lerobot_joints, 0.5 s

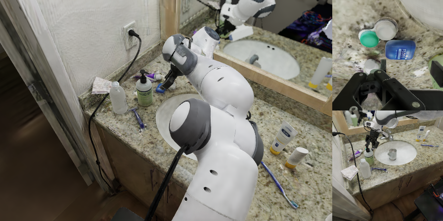R joints 0 62 39 -64 -2 125 -82, 690 416 57, -11 51 -85, -98 -20 0, 69. Camera 3 -1 813, 55 33 -76, 51 -86 -1
{"j1.pos": 0.4, "j2.pos": 61.8, "j3.pos": 38.7, "j4.pos": -64.0, "j5.pos": -2.2, "j6.pos": 124.6, "j7.pos": -82.1, "grip.pos": 77}

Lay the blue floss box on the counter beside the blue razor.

{"j1.pos": 6.2, "j2.pos": 64.9, "j3.pos": 36.0, "j4.pos": -57.0, "j5.pos": -7.6, "j6.pos": 122.7, "j7.pos": -80.0, "grip.pos": 77}
